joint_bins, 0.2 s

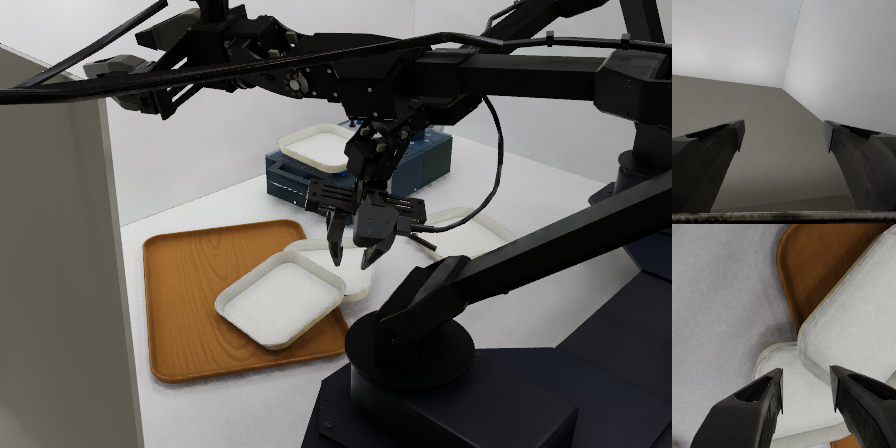R joints 66 29 0 -18 55 -55, 225 132 109, 26 3 -96, 70 68 21, 27. L joints 16 -50 56 -17 -1 6, 302 382 414, 96 27 -8, -28 94 -19, 68. Camera -327 742 604, 61 -64 -48, -72 -69 0

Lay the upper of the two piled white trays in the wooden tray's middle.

128 133 128 125 122 130 102 128 128 128 128 128 128 255
